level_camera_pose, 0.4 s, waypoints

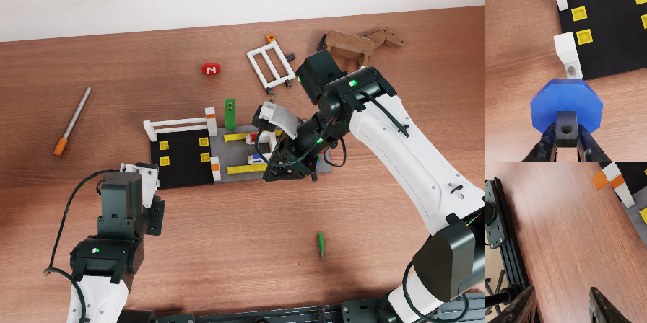R 62 694 230, -60 75 -27, 29 52 80, 34. L -190 771 193, -8 82 57, 98 16 -9, 11. Camera 910, 1 94 33, 100 -1 0
R515673308440575473529552580034 L453693298492582557598516491011

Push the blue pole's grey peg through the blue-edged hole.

R502675304447578468527552581033 L468690299502571571597517480000
